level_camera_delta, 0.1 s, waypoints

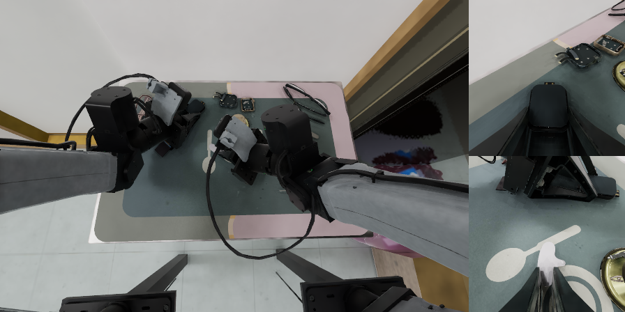R -8 440 147, -70 63 33, 43 2 90, 13. L -94 441 250, 55 48 68, 78 0 -63, 37. Camera 453, 3 95 30, 100 -4 0

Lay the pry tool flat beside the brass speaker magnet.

R499484502500501500494 L501501501500502499495
